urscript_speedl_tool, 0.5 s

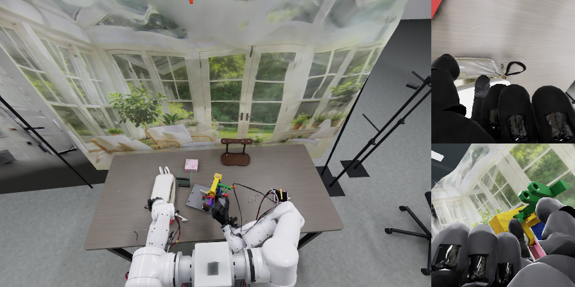R 28 1031 477, 30 -52 80, 94 2 -34, 33, tips -21 -129 207, -9 -165 201, -10 -118 108, 4 -116 106, 15 -113 97. L -339 1143 450, 17 98 -6, -74 17 65, 32, tips -19 137 199, -6 165 188, -8 128 111, 4 125 96, 20 119 86. Camera 1268, -1 76 65, 100 1 0

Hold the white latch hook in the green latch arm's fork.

speedl(in_tool([0.000, 0.000, 0.000, 0.00, 0.00, 0.00]), a=5) # right
rq_move(163) # right
set_thumb([0.000, 0.000, 0.000]) # right
set_index([0.000, 0.000, 0.000]) # right
set_middle([0.000, 0.000, 0.000]) # right
set_ring([0.000, 0.000, 0.000]) # right
set_little([0.000, 0.000, 0.000]) # right
speedl(in_tool([-0.010, -0.040, 0.084, -0.21, 0.10, -0.29]), a=5) # left
rq_move(164) # left
set_thumb([0.000, 0.000, 0.000]) # left
set_index([0.000, 0.000, 0.000]) # left
set_middle([0.000, 0.000, 0.000]) # left
set_ring([0.000, 0.000, 0.000]) # left
set_little([0.000, 0.000, 0.000]) # left
